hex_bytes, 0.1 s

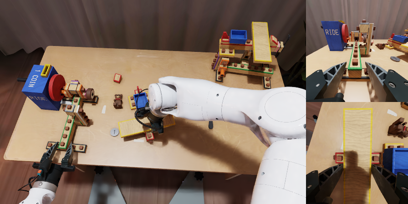R -8 775 317, -20 98 5, -24 -10 97, 62. L -350 788 226, 7 26 96, 100 0 -7, 49. Camera 829, 0 88 47, 100 0 0

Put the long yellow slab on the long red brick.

7FF7FF807800800800BD6800800800800800800622
